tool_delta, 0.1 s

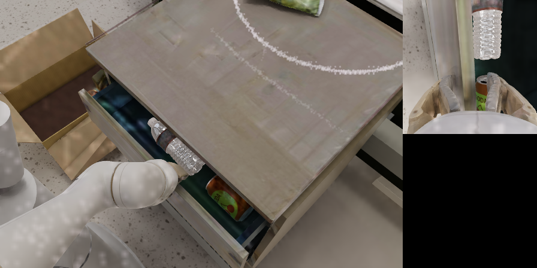R -63 803 341, 30 86 41, 66 -50 56, 47. Camera 670, 0 86 51, 100 0 0

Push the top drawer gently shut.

R504524511491497497499
